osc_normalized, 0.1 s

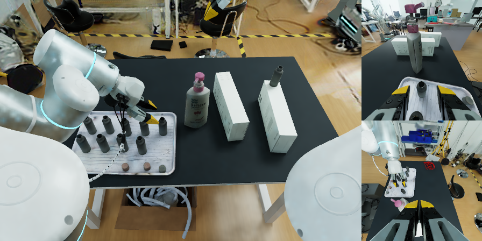R 826 -58 402, -1 57 -82, 100 2 1, 0. L 665 113 124, 12 -68 -72, -98 -18 0, 56. Camera 125 32 757, 63 -1 -78, -1 -100 1

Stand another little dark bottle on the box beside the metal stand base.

[0.000, 0.000, 0.000, 0.000, 0.000, 0.000, 1.00, -0.003, -0.004, 0.000, 0.000, 0.000, 0.000, 0.18]
